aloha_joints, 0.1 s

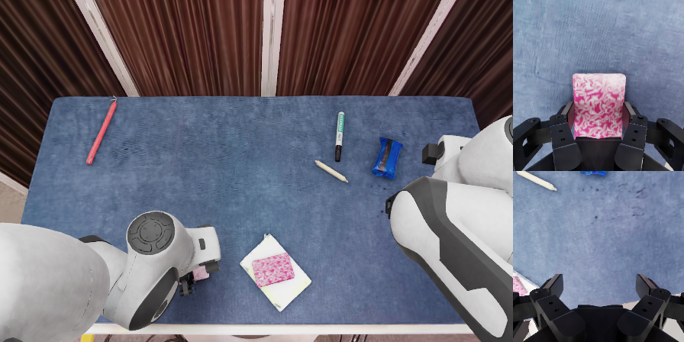R joints -7 -20 -2 -155 -1 135 -43, 382 -309 202, 0 0 -100, -18 -98 0, 85. L joints -4 8 -9 -167 12 174 4, 316 154 18, 0 0 -100, -97 -26 0, 53. Camera 181 -1 884, 40 0 -91, 1 -100 1
[-0.075, 0.143, -0.157, -2.907, 0.217, 3.044, 0.070, 0.63, -0.117, -0.344, -0.034, -2.704, -0.012, 2.357, -0.748, 1.00]

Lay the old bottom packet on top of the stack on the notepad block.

[-0.026, 0.090, -0.227, -2.921, 0.149, 3.006, 0.121, 0.16, -0.117, -0.344, -0.034, -2.704, -0.012, 2.357, -0.748, 1.00]
